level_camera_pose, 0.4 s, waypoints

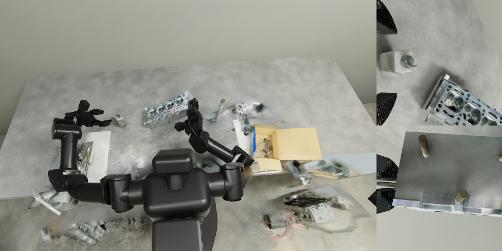R 21 1041 753, 4 29 96, -56 -79 26, 9. L -539 1090 670, 53 67 52, 70 0 -71, 86. Camera 1277, -2 88 48, 100 2 0
R505760438504529596444421526009 L365772417553567552570500429086

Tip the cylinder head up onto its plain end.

R499746438503519598440421517000 L365773417553567552570500429087
